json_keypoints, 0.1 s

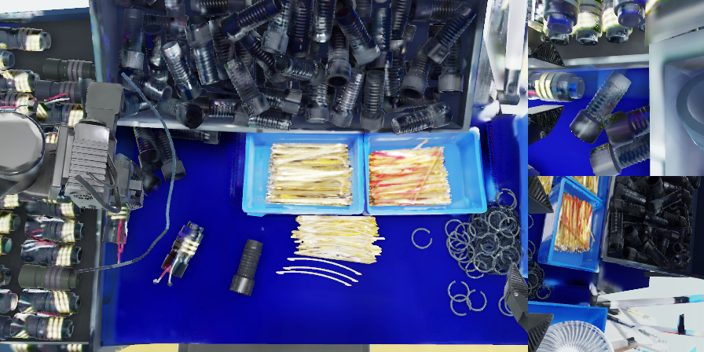R 271 -337 206, 79 21 -57, 24 -97 -2, 103. L 321 298 51, -9 11 -99, 1 -99 -11, 44. Camera 209 42 975, 18 1 -98, 7 -100 0
{"right": {"points": [175.8, -362.2, 274.0, 256.3, -277.5, 206.7, 286.1, -396.8, 204.4]}, "left": {"points": [331.7, 285.1, 170.1, 321.8, 266.1, 47.8, 320.8, 329.9, 54.7]}}

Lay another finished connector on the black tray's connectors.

{"left": {"points": [333.3, 279.0, 160.9, 321.1, 263.3, 38.3, 320.4, 326.7, 47.0]}}
